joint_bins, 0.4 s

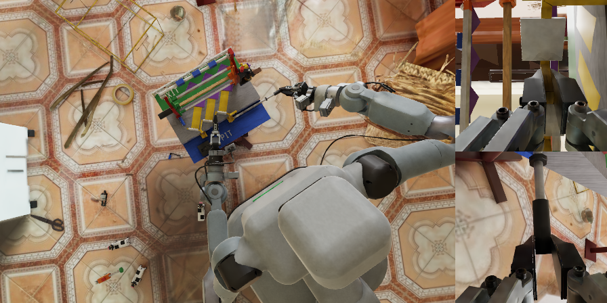R joints -120 21 47 118 -13 7 -12, 362 -272 310, 63 47 -62, 71 -4 70, 14. L joints 88 -65 -7 -111 81 -4 -13, 409 21 368, 83 -56 1, 1 0 -100, 8. Camera 223 91 1533, 4 -3 -100, -56 -83 0

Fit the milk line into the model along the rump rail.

146 123 103 136 128 112 134 28 128 128 128 128 128 128 128 0
